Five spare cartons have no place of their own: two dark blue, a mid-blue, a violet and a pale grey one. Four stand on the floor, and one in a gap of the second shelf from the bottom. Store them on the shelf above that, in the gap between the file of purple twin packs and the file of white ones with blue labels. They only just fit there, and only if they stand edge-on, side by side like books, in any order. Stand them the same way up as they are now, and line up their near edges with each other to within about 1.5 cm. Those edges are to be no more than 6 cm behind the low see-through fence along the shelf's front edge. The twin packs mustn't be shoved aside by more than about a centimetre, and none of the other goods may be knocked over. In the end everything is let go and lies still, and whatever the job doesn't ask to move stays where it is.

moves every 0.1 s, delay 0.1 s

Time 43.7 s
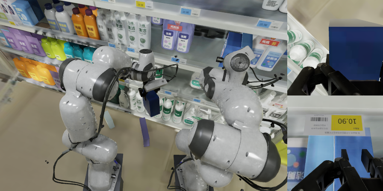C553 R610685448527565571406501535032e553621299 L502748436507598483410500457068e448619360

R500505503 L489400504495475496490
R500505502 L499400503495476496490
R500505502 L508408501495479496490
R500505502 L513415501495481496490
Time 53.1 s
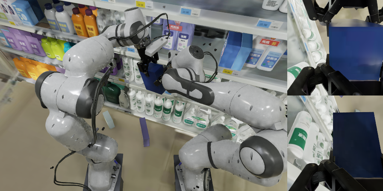C553 R514701429462586534435500424069e586624301 L506693437526594479435501424068e439614342

R498499499 L500495498499501500521
R507495492 L492485506499501500521
R517491486 L482475517500501499514
R529485478 L468468529501502500505
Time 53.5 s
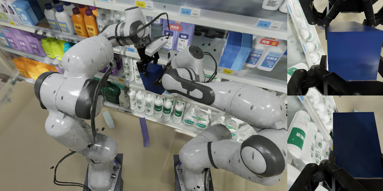C553 R514701429461586533435500424069e587625301 L505691435526594477435499424087e439614341

R539481469 L455466537502503501500
R543472469503506501490 L439477536505510504500
R541466472505511502490 L429489533507516507500
R540454477508521504490 L426505527509521509500
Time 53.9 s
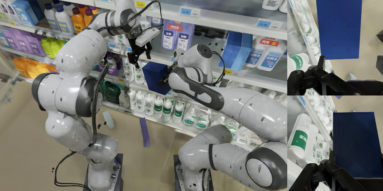C553 R521696425459585533434498425069e589631292 L493681441523595480432501427089e437614341

R540446480509529505490 L426514521510524510500
R541442482511535505490 L441530513510523508500
R543442483512538504490 L455543506509521507500
R544451484512540503490 L479564500508517504500
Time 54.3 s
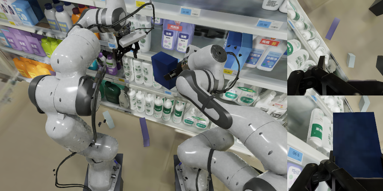C553 R528682422462579547421498439069e588641278 L474682446511598484420499441089e436614341

R544460486512542502490 L495580495507515503500
R544475488511543501490 L507591492507514502500
R544485490510544499490 L513596489506513503500
R544495492510543498490 L516596488506513503500
